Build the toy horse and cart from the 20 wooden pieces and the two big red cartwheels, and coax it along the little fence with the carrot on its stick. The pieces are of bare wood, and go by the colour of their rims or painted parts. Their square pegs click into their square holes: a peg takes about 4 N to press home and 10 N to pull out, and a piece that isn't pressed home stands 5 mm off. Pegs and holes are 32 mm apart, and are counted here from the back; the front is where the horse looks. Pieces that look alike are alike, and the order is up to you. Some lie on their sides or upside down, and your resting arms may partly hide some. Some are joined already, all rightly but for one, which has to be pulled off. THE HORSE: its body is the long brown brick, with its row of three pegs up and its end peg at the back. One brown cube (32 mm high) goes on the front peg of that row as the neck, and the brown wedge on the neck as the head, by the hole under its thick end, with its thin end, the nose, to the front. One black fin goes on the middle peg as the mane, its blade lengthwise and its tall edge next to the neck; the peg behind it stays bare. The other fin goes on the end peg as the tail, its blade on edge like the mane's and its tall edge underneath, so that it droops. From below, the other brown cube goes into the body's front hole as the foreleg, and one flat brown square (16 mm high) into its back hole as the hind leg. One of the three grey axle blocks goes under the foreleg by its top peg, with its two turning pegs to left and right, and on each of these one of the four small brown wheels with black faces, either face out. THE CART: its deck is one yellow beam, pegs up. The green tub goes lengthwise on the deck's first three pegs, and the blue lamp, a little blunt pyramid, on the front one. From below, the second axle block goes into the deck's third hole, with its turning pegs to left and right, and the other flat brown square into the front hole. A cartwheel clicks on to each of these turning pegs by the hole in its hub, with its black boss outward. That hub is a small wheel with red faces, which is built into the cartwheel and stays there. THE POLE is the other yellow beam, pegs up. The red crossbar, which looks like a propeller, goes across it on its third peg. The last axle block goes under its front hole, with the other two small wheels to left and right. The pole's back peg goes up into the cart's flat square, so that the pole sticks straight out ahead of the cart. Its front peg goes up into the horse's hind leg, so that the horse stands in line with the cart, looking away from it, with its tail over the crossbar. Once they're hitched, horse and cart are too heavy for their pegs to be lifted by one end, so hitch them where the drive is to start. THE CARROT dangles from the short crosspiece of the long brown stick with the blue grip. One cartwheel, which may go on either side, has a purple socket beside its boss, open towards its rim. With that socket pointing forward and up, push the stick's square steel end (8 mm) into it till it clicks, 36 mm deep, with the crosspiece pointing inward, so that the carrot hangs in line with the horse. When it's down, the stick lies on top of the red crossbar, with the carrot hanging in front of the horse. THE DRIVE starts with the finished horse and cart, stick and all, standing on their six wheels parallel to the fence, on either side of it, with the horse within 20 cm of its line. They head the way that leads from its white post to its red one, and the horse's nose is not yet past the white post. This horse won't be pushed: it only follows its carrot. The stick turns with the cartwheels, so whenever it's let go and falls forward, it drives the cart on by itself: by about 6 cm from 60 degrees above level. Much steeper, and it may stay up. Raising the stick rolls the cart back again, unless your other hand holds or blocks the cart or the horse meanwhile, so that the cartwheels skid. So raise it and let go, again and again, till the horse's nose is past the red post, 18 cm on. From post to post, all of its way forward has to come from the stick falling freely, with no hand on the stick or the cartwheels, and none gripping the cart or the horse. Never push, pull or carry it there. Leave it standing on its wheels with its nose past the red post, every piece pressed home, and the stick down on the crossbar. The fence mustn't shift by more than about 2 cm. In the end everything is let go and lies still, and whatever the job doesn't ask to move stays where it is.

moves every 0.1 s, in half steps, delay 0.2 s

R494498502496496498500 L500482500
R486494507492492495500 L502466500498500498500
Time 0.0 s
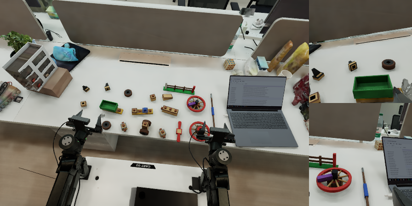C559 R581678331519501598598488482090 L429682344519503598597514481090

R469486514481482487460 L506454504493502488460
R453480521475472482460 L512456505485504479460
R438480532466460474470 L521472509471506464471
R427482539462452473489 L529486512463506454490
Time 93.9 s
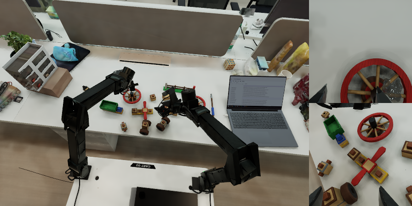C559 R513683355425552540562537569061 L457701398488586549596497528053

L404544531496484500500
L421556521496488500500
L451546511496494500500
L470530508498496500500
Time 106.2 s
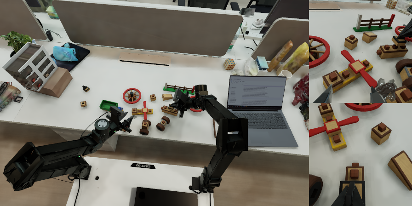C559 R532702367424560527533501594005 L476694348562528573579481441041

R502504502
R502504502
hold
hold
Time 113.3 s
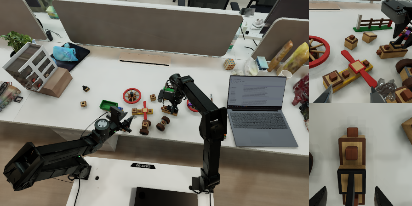C559 R535709366488599504533500594052 L476694348562528573579481441041

R498512500
R496524502
R494536504
R492544507
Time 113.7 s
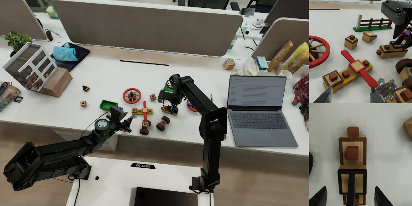C559 R534710366488599504533500594052 L476694348562528573579481441041

R494538506
R496528504
R498518504
R498514502
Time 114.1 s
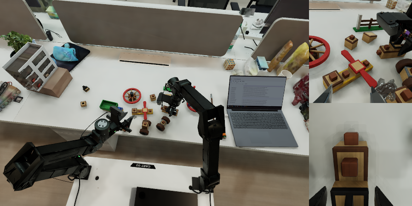C559 R534717367488599504533500594052 L476694348562528573579481441041

R498508502
R498504500
R500502500500500498460
R500502500500500498460
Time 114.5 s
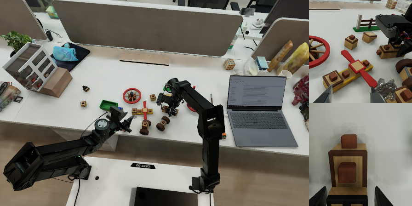C559 R533718367488599504533500594052 L476694348562528573579481441041

R500502500500500500461
R500502500500500500469
R498502500500500500469
R498502500500500500469
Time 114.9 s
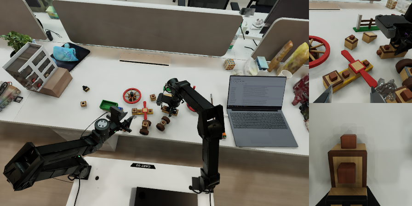C559 R533718367488599505533499594031 L476694348562528573579481441041

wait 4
R500490500 L497500510496496502500
R500478500 L493500521494494504500
R492472507502504506490 L481500549487488513513
R487472513505508510490 L471502570481482519513
R464472527512516523490 L452506584472476524507
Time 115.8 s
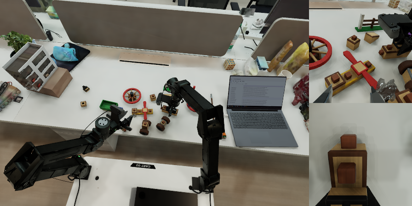C559 R533716367488599505534499594031 L475694353558533575582482445047

R445470540520524535490 L436514589464474529500
R422460554525532548490 L418518584458472529500
R410452562524536558490 L407522571454472527500
R404438561523534567490 L395524553450472524500
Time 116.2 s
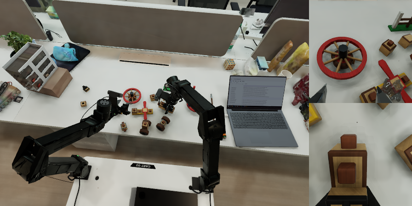C559 R524713373473595516547498588031 L463693372536555576593486465054

R406428555519530571490 L391526542449474522500
R405416545515522575490 L385530524447474518500
R406408537513516577490 L383530512445474514500
R413400518509506578490 L382532498445474510500
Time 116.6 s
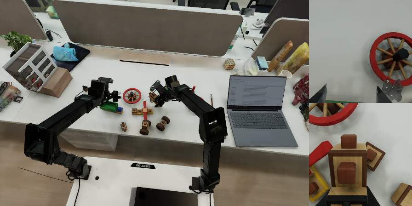C559 R507705382443575534562513577031 L442696384513579560599492489054

R416392504506500580490 L381534486442474508500
R427390483501490578490 L384538472442474502500
R433390465499482576490 L387538462442472500500
R447396435495470573490 L405534456448476496500
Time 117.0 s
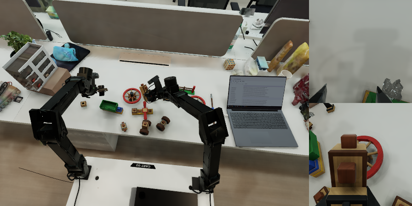C559 R492692383416541536552540575031 L418702385500595532599497510054

R458400415495462569490 L421528453454480495500
R475420397494454555490 L451518461466488494500
R488436387495452544490 L472512470476492496500
R501478404496460528490 L491504481488498497500
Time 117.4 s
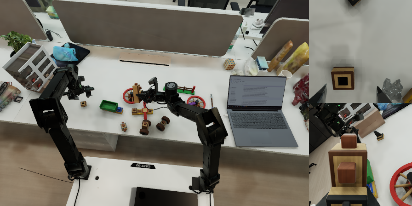C559 R483678368401505515515561578031 L400708380499600504596500527054

R507504425499470518490 L499500486494500496500
R507520461503486510490 L503498490
R505524484504494506490 L503498490
R504510496504498504490 L503498490
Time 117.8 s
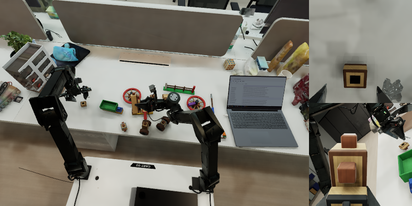C559 R483679353400492494490565575031 L399709379500600501596500528054

R504498500 L503496490
R502490502506502504490 L504498494
R502492504506502502490 L502498496
R502492504
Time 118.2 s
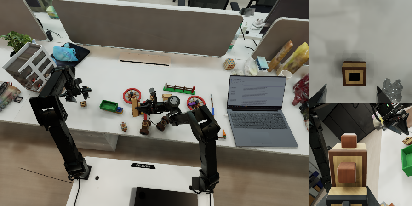C559 R483681352401491493489565575031 L399709377501600499596499527054

R502492504
R502492504
R502492504
R502492502
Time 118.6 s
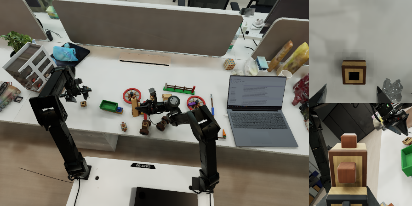C559 R483682352401492493489565575031 L399709377501600499596499527054

R502494502
hold
hold
hold
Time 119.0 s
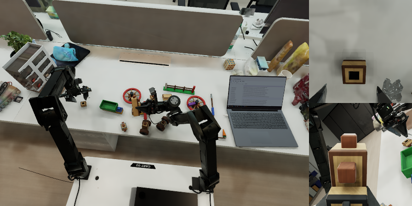C559 R484681352401491493489564576031 L399709377501600499596499527054

hold
L500512502
L502526502
L502536504
L500542504
L500538506
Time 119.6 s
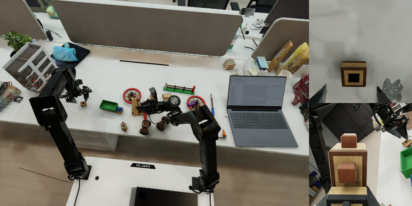C559 R484681352401491493489564576031 L399713377501600499596499527054

L500530506
L500520506
L500516504
L500510502
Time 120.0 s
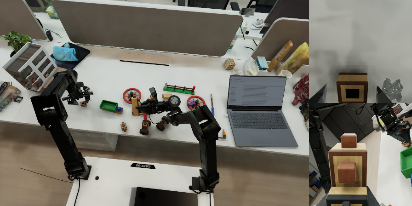C559 R484681352401491493489563576031 L399717377501600499596499527054

L502506502
L502506502498500500460
L500504502498500500460
L500504502498500500461
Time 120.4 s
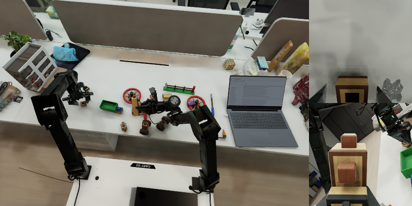C559 R484681352401491493489563576031 L399718377501600499596499527035

L500504500500500500471
L500504500500500502471
L500502502500500502471
hold
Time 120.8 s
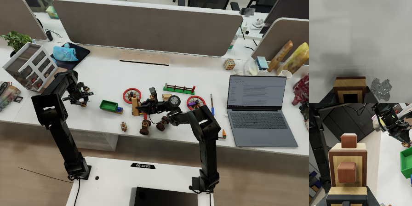C559 R484681352401491493489563576031 L399718377501600499596499527031

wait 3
L500490500
L500478500
L509476507506498496490
L517476513510498493490
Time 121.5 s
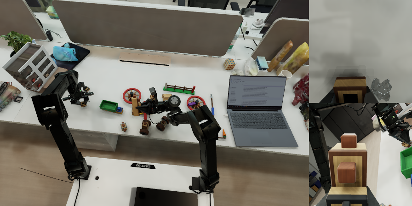C559 R484681352401491493489563576031 L399717378500600499596500527031

L539482535525498484490
L558490552536496475490
L579484569550498464490
L592472578557500458490
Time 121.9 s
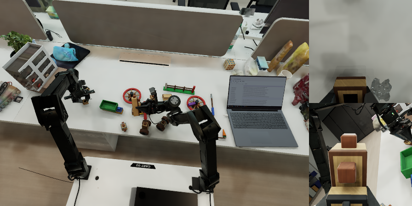C559 R484681352401491493489563576031 L405716383509599511596489527031

L601452573559504454490
L605442565559510452490
L605428545557516452490
L606416529557520450490
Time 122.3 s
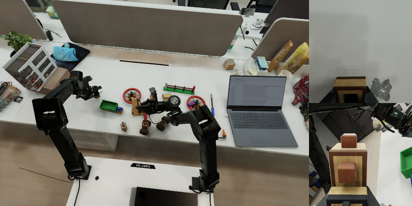C559 R484681352401491493489563576031 L424713394535584542588456515031

L607404507553526450490
L603400489551532452490
L598400465549538457490
L591400448547542459490
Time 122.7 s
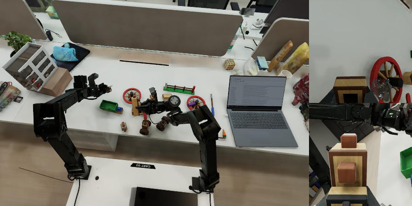C559 R484681352401491493489563576031 L444700395564553556570430486031

L581404428544544463490
L572410415542546467490
L559422400538546473490
L549430392537546477490
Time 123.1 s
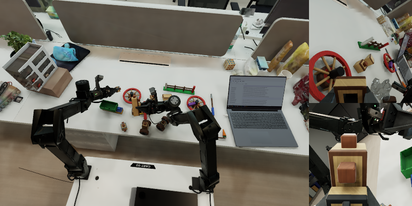C559 R484681352401491493489563576031 L460686382587522545544424452031

L535442395533544482490
L525454402529540486490
L517468429522528492490
L515476451518518495490
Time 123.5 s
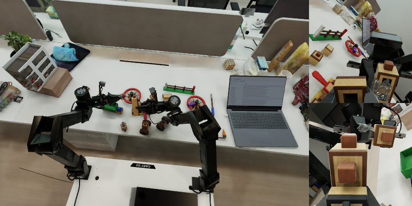C559 R484681352401491493489563576031 L467678363597504522519431430031

L513484479510508497490
L514488493506504500490
L514490499
L514490501
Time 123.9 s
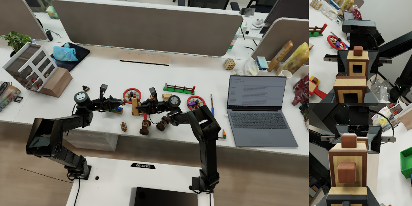C559 R484681352401491493489563576031 L470676357599501514511435425031

L512490501504500500490
L508490501
L504492502
L500492504
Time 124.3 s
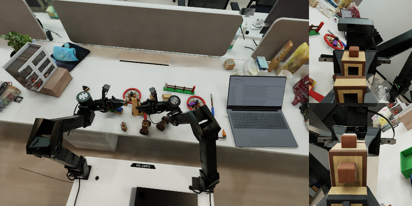C559 R484681352401491493489563576031 L473675356599501513510434425031

L498492504
L498492504
L498492504
L498494502
L498494502
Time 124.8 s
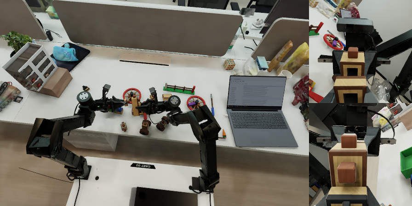C559 R484681352401491493489563576031 L473675356599501513510435425031

L500496502
hold
hold
hold
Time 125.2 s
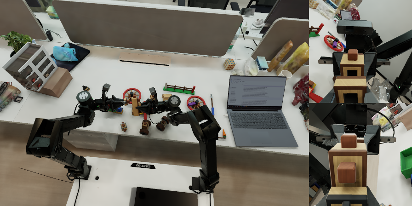C559 R484681352401491493489563576031 L473675356599501513511436424031

L504500500502500498490
L508502501
L510504501
L510504501
L506504502
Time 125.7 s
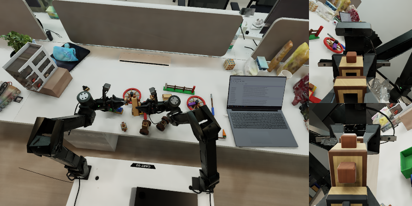C559 R484681352401491493489563576031 L474674357599500513510437423031

L504504502
L504504502
hold
hold
